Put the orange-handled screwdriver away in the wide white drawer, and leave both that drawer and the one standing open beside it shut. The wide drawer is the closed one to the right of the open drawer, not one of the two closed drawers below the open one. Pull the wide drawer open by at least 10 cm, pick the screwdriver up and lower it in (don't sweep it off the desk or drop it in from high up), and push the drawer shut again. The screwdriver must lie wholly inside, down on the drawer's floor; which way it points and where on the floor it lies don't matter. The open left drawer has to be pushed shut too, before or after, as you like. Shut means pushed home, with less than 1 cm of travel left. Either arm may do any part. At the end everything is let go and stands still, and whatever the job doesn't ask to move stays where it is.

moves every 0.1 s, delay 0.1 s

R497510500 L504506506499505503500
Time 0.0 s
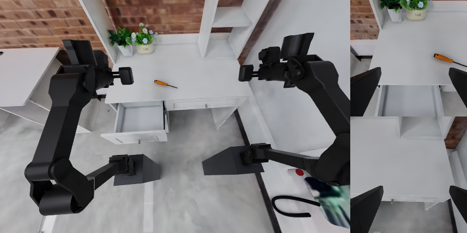C563 R587603361492567574599502510086 L436598351496561579600499505086

R494520500 L508512511499511507500
R489539499499501500492 L515524521497520513495
R485550499498501500492 L520532527496527518495
R483559498497501499494 L523537531496531520495
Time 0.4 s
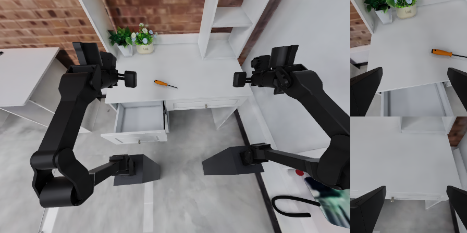C563 R583617360492569572600501509076 L441607358506564576597515479079

R482559498 L524538532496532520500
R482561499499500500492 L524538532495532521494
R482561499498500500500 L524538532495532521500
R482561499498501500491 L524537532496533521495
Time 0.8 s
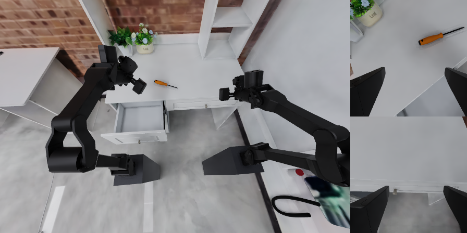C563 R576642358493571570600500509063 L450623371520573566570536439071

R482561499 L523538532496533520500
R482561499498501500491 L522536533496532521494
R481560499 L523538532495532521500
R481560499498501499491 L523538532495532521494
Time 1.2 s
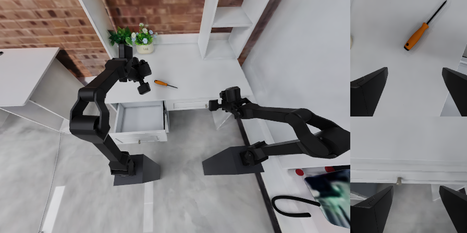C563 R568670357495573568600499508053 L461641385526584548517545412065

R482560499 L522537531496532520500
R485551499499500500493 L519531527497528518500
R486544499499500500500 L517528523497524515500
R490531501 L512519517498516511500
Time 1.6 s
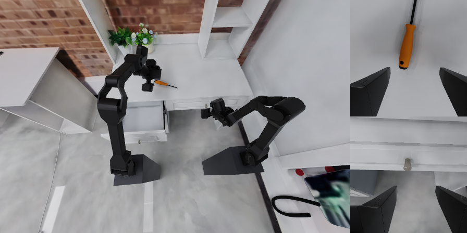C563 R563689356496575567600498508044 L468653394522591536477540412063

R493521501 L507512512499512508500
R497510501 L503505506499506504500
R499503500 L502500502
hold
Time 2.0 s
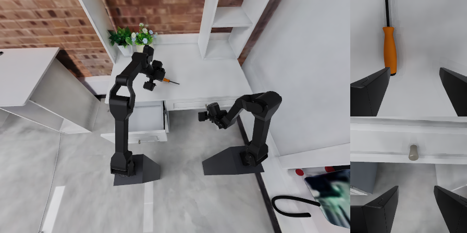C563 R562694355496574567600498508046 L470656397520593532465537414063

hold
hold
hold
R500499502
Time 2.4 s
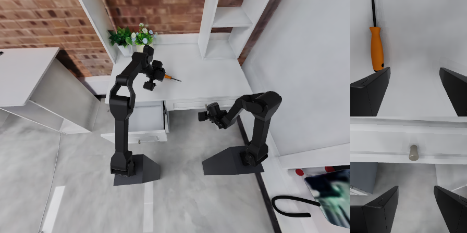C563 R562694356496574567600498508046 L470656397520593532465537414063

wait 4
L505502510506499499493
L512505520511499498493
L521506533518498498491
L525508541521498497493
L521513537517498498493
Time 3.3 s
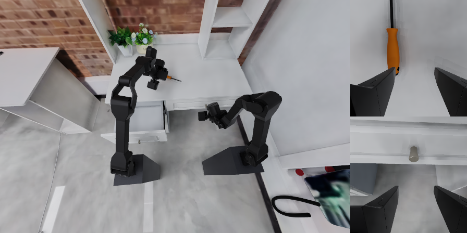C563 R562694356496574567600498508046 L479660411522581554469558425045

L515515529510499499500
L507514520504499499500
L504511513
L502505506
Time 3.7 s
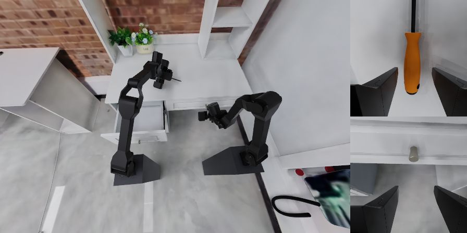C563 R562694356496574567600498508046 L481665417522578559470563428042

L502500502
hold
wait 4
R499501507 L501501501500500500494
R498502514 L501503502500500500494
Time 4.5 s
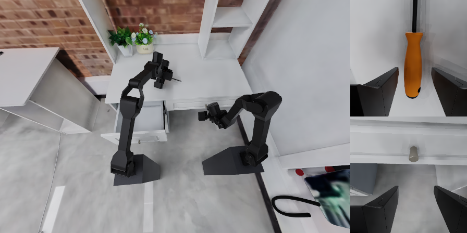C563 R561694358496574567600498507046 L482665418522578559470563428036

R497505526499501501500 L502504503500500500494
R498508532 L501504503
R498509530500500500494 L501504503
R498510524501500499494 L501504503
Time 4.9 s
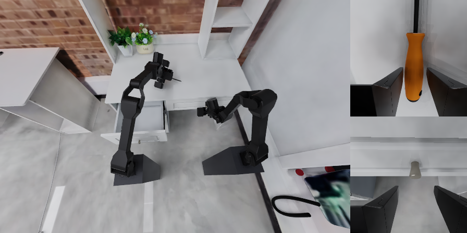C563 R561697368496575566600499507043 L482667419522578559470563428032

R499509515500500499493 L501504502
R499506512 L500503501
R500504506500500500489 L500504500500500501494
R500501502500500500489 L500504500500500501494
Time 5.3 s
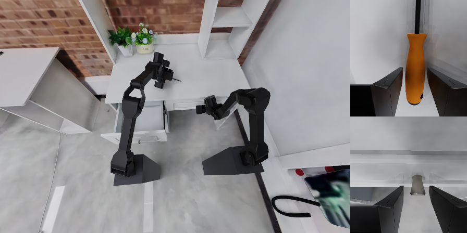C563 R560700372497575566600499507032 L482667420522577559470563428026

R500500501500500500494 L500504500500500500489
R500500501500500500490 L500502499499500500489
R500500500500500500489 L500503499499500500489
R499499501501500501492 L500504499499500500489
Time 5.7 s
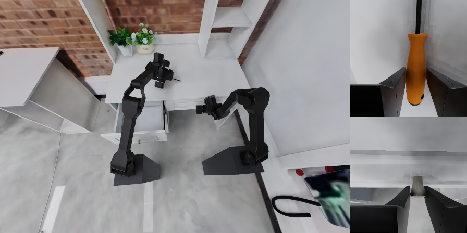C563 R560700372496575566600499507015 L483667420522577560470563429022

R501500501500500500492 L500503499500500500494
R500500500500500500495 L500503499499500500494
R501499500500500500493 L499504499499500500494
R501500500500500500504 L500502499500500500504
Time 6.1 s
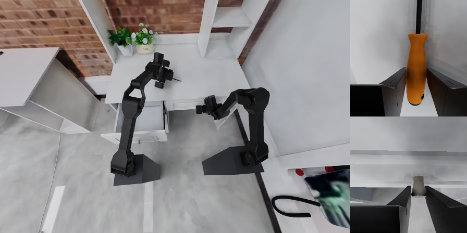C563 R560700372496575566600499507014 L483667420522577560470564429022

L500502499
hold
hold
L500503499
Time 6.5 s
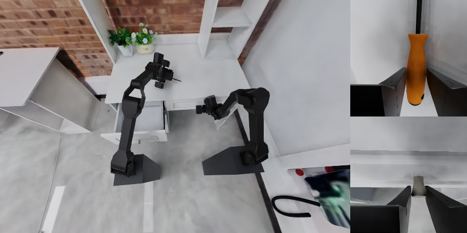C563 R560700372496575566600499507014 L483667420522577560470564429022

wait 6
L500502499
hold
hold
hold
hold
L500502500
hold
L498501500
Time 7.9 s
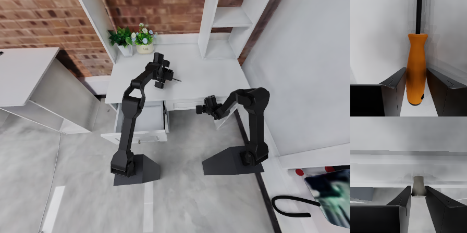C563 R560700372496575566600499507014 L483667420522577560470564429022

hold
R501501493 L498495494
R500501486499500500500 L497489489
R502501474497501500500 L496478477
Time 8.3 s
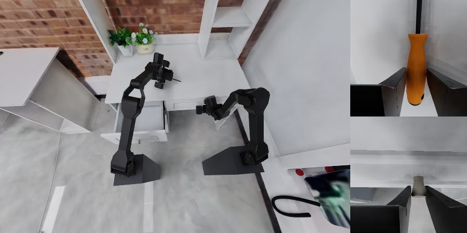C563 R560700370495575566600499508014 L482667418522578559470563428022

R503502466496501499500 L497467469
R503502457496500500500 L507470460495491497500
R503502453496500500500 L519478455490481494500
R503502450496500500500 L531492450486474492500
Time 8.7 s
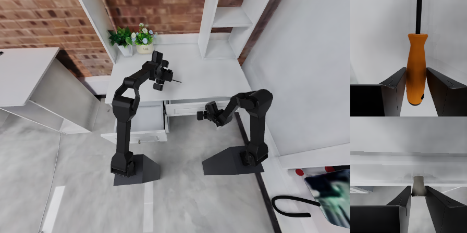C563 R561700354496578562600499508014 L484657402517582555481557420022

R503501450496500500500 L537498449485473491500
R505502451495500499500 L538502448484472491500
R504502450495500499500 L540501448484472491500
R504501453496501500500 L540500448484472491500
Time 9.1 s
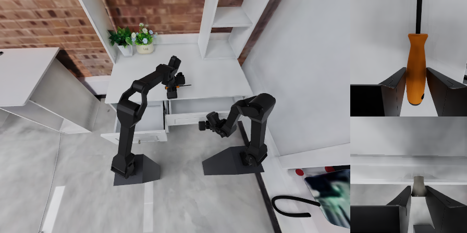C563 R562700334496582557600499508014 L499659380507592539519537409022

R504502454496501500500 L541500449485472491500
R503501462497500500500 L539503448484472491500
R503501468497500500500 L540502448484472491500
R503501477 L536501455486475492500
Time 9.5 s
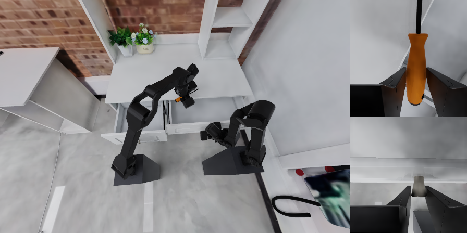C563 R563700319497585553600499508014 L515660358504598519557513419022

R502501483 L531501461488478493500
R502500492 L522499473492485494500
R502500497 L517498482495490496500
L508498493498496498500
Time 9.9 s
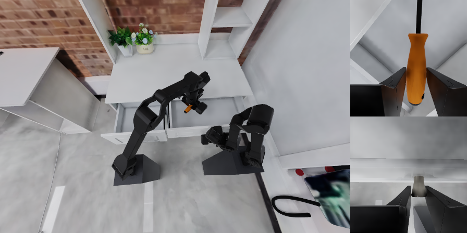C563 R564700315496585553600500508014 L524661346507600507575500433022

L503497499
L501497501
L501496501
L502497501
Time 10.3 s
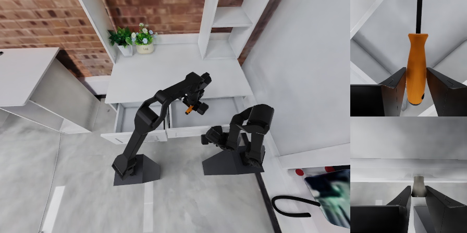C563 R564700315496585553600500508014 L524661345506600507576499435022

R502501500 L502497501
L501497500
L500498500
hold
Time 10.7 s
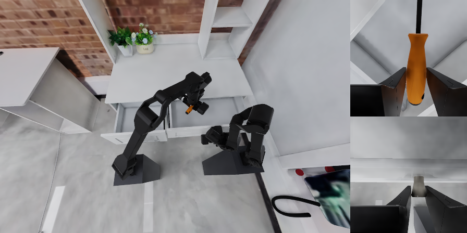C563 R563700315496585553600500508014 L525661345507599507576499435022

hold
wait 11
L500512498499500501500
R502500499 L500524495497500502500
L500544497496499503500
